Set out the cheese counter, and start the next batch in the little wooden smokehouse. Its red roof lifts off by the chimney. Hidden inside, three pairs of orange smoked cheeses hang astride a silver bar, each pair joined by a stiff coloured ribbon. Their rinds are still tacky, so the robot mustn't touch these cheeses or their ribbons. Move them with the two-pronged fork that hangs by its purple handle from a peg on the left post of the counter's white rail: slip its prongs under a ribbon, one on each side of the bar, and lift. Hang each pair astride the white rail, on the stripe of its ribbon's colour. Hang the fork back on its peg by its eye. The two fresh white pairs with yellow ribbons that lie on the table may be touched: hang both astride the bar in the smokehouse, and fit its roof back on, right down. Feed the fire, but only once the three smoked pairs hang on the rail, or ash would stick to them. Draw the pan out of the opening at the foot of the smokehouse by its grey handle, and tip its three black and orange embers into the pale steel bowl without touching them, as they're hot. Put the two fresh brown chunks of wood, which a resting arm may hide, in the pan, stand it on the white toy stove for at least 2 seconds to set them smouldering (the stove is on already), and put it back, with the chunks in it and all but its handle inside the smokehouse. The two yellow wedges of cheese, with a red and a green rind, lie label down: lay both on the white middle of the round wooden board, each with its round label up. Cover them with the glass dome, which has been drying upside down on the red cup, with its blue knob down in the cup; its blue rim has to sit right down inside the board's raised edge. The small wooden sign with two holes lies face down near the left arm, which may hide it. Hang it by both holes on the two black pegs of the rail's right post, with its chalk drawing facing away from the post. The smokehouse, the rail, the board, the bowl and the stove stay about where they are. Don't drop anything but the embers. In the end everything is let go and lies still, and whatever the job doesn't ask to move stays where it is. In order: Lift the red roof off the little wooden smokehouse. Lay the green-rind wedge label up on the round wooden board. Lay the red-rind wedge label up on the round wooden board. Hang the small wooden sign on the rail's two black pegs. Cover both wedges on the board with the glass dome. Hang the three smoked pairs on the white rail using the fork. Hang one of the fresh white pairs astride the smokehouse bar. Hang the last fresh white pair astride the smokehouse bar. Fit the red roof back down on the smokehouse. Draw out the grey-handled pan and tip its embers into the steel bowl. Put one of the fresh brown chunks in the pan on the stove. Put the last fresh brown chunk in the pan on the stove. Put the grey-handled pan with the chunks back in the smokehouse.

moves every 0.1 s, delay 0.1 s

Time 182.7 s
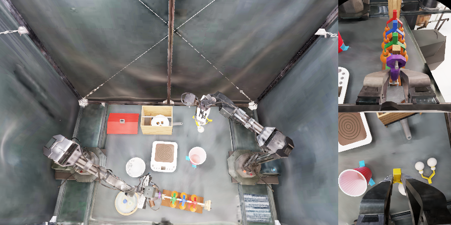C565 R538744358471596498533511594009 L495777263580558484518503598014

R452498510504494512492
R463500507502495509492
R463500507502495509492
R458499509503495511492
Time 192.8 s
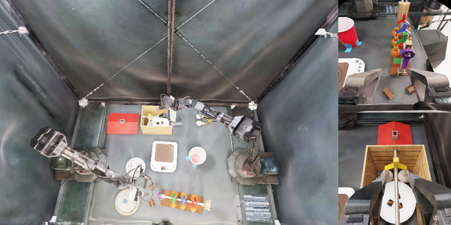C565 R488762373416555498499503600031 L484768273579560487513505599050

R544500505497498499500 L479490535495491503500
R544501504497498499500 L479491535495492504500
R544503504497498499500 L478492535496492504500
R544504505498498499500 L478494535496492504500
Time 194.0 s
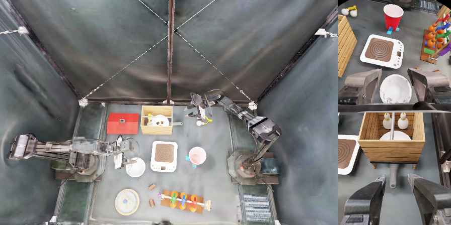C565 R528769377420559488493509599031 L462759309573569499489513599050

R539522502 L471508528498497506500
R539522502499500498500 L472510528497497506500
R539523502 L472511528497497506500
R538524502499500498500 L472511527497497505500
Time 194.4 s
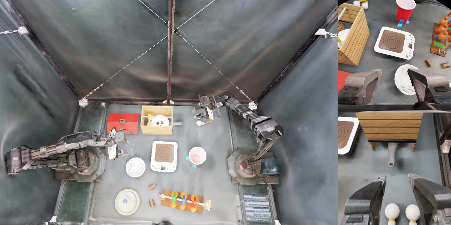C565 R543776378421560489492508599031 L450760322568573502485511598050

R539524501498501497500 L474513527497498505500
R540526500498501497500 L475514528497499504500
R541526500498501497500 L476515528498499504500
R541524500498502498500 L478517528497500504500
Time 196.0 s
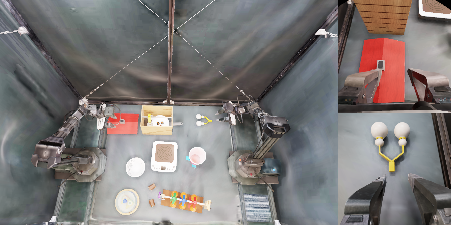C565 R582795383426567502501498600031 L423781367559581500496502600050

R501507493496500501500 L498512517
R501507494496500501500 L502512512
R501505494 L504512509500501499500
R501503497 L505510507
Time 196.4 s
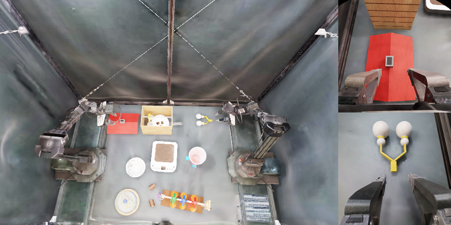C565 R582796382425567500501501600031 L421785373558581500498501600050

R500501498 L505508505
L505507505
L505507504501501499500
L505507505
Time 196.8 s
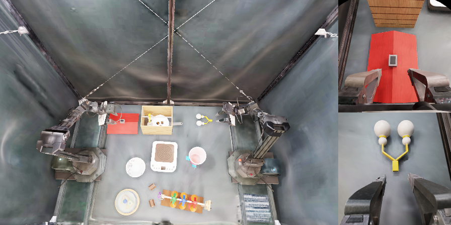C565 R582797381425566499501502600031 L421788375558581500499501600050

L506505502
L505503500
L505501499
L505501499
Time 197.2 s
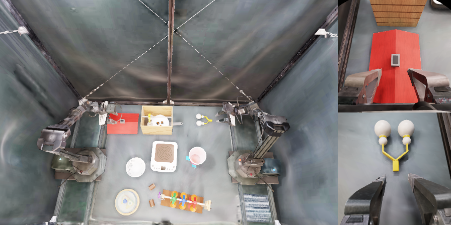C565 R582797381425566499501502600031 L422790376558581501498500600050

L505501499
L505501499
L504500499
L502500499
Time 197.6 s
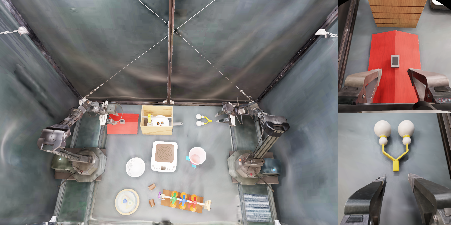C565 R582797381425566499501502600031 L422790376559581500499500600050

hold
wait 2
R494506500 L506507500
R489511499 L510513500
R485514499 L511516499
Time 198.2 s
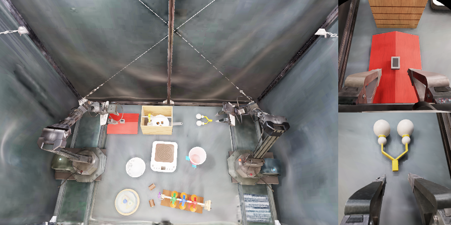C565 R582798381425566500502502600031 L424791376559581501499499600050

R485512498 L509515496
R489508498 L505512496
R491506499 L504510495
R492507499 L504510495
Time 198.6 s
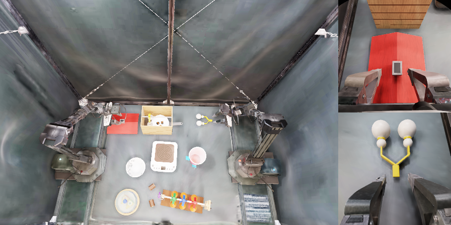C565 R578801381425566500502502600031 L427795377559581501499499600050

R491507498 L504510495
R491507498 L504510495
R491507498 L504509495
R492506498 L503508495
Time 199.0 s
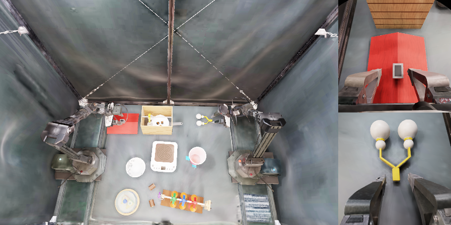C565 R576803381425566500502502600031 L429797377559581502499499600050

R494504498 L501506496
R496502499 L500504495
R497501499 L499503495
R497501499 L499503494
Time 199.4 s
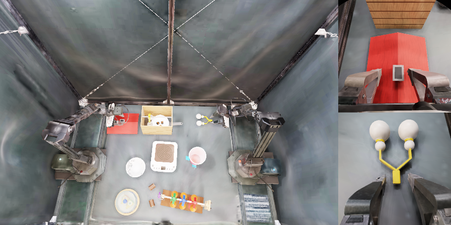C565 R575804381425566500502503600031 L430798377559581502499499600050

R497501498 L499503494
R497501498 L498502495
R498501498 L499501497
hold
hold
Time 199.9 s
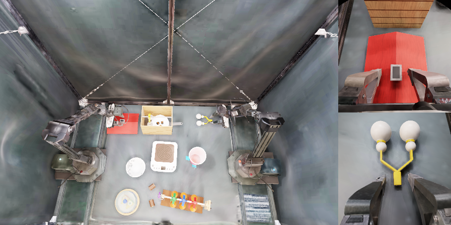C565 R574804381425566499501502600031 L430799376559581501499499600050

hold
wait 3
R500500500500500500469 L500500500500500500460
R500500500501500500469 L500500500500500500460
R500500500500500500483 L499500501500500500471
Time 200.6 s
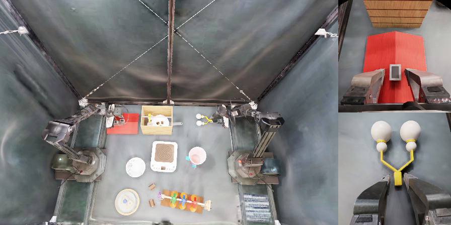C565 R574804381425566500501502600014 L430799376559581501499500600028

R501500500500500499491 L500500500500500500490
R501500501500500499491 L500500500500500500490
R500500501500500500491 L500500500500500500490
hold
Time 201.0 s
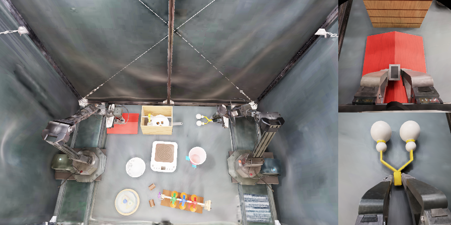C565 R574804381425566500501502600010 L430799376559581500499500600019

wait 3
R500484500
R500469500
R499449501502500496491
R499436503503500493491
R499429504504498491491
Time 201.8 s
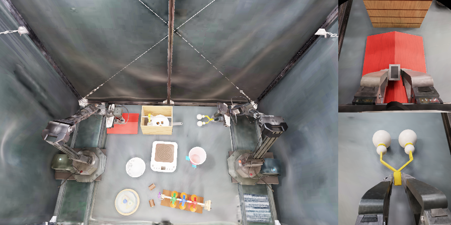C565 R575795379428569499503505600010 L430799376559581500499500600019

R498427504504498490491
R499427505504498490491
R499426504504498490491
R495428503504498489491
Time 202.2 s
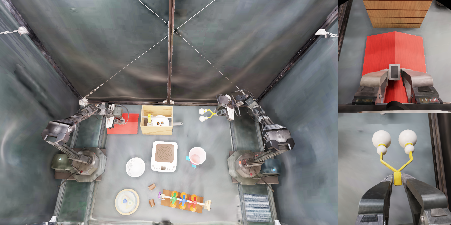C565 R575772380438578498503505600010 L430799376559581500499500600019

R489428502504498489491
R472439499504498488491
R457450496505498488491
R451468495504498491491
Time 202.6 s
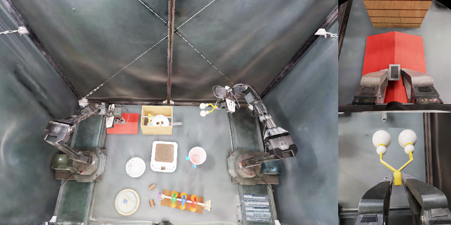C565 R569751380451587498504504600010 L430799376559581500499500600019

R452480496504498493491
R457490499502499494491
R470492502502499496491
R469492500502499497491
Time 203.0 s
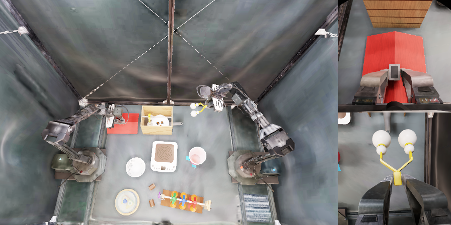C565 R554746377461592499502502600010 L430799376559581500499500600019

R465491500502500496491
R457490498502500495491
R466492498502499497491
R467491498502499498491
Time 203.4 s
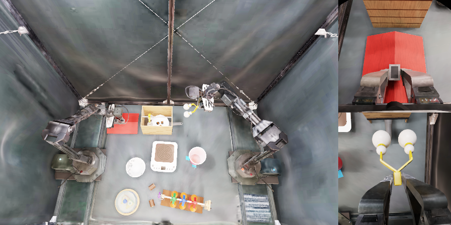C565 R543746376468595499503502600010 L430799376559581500499500600019

R465490500502500497491
R458490498502499496491
R466491497502498497491
R467491497502499497491
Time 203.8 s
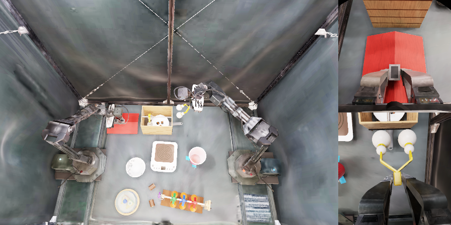C565 R531745375475597499503502600010 L430799376559581500499500600019

R464489499502500497491
R458489497502500496491
R468490497
R468492497502499500491
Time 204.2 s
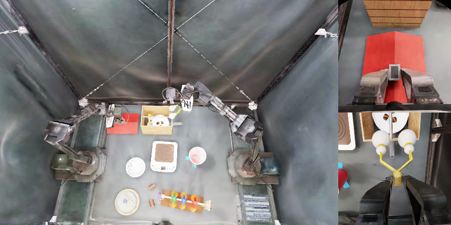C565 R521745374481598499503502600010 L430799376559581500499500600019

R465494499502500500491
R463495499
R464502497502499503491
R466509498502499506491
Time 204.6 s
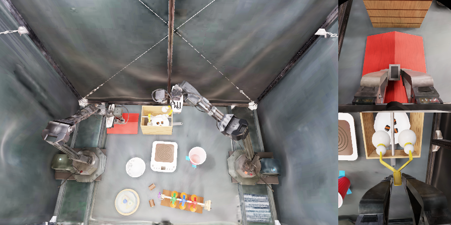C565 R508747373485599499503502600010 L430799376559581500499500600019

R477515501502500503491
R486516502502500500491
R492517502502500497491
R495516502502500496491
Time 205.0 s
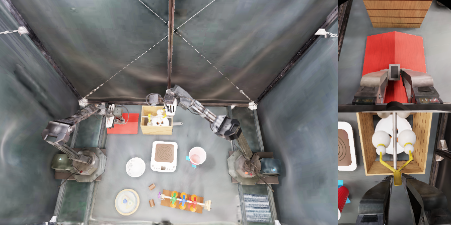C565 R501756372488599499503501600010 L430799376559581500499500600019

R496507501
R496504501502500499491
R497503502502500499491
R497505502501500498491
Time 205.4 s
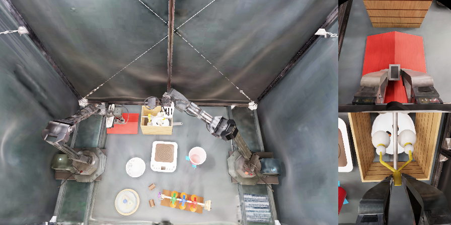C565 R501763372494600499503501600010 L430799376559581500499500600019

R496500502
R496497501502500501491
R496496501502500501491
R496497501
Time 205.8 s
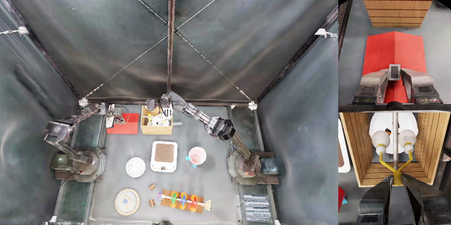C565 R501767373499600499503501600010 L430799376559581500499500600019

R496497501502499501491
R496493501502499502491
R496494501
R496495502502500502491
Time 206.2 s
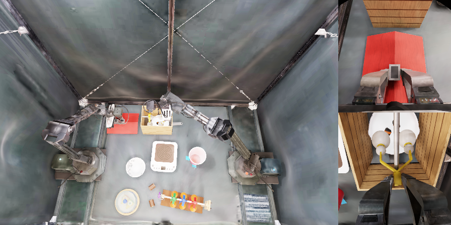C565 R501770372501600499503501600010 L430799376559581500499500600019

R496496502
R497495502
R497495502
R497495502
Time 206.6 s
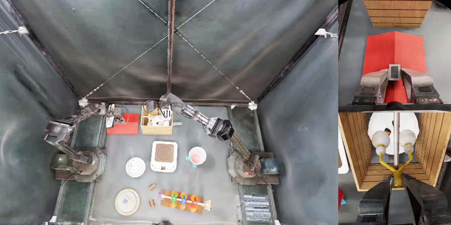C565 R501770372501600500503500600010 L430799376559581500499500600019

R497495502
R497495502
R497495502
R497495501
R498495501
R499496502
R499496501
R499496501
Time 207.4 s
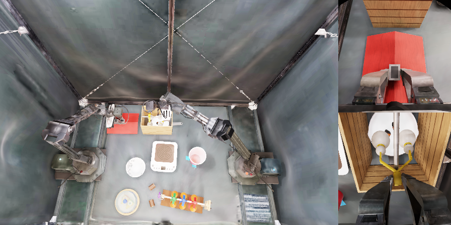C565 R500770373500600501503499600010 L430799376559581500499500600019

R500496501
R501497500
hold
hold
